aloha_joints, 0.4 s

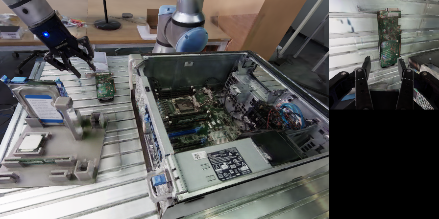R joints 6 -82 116 -102 -88 -83, 351 185 91, -40 0 -92, -92 0 40, 52. Camera 267 689 418, -28 -63 -72, -95 28 12
[0.109, -1.427, 2.028, -1.775, -1.529, -1.452, 0.60]

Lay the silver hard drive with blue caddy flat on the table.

[0.116, -1.506, 2.077, -1.842, -1.537, -1.449, 0.60]
